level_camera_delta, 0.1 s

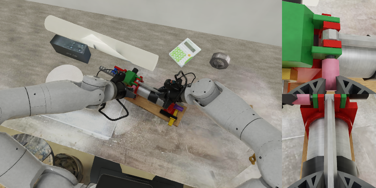R 84 812 346, -61 71 35, 49 0 87, 12. L -43 807 360, 47 80 38, 84 -26 -48, 16. Camera 965, 0 92 39, 100 0 0

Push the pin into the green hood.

R500500500500500500488 L505500509500500500484
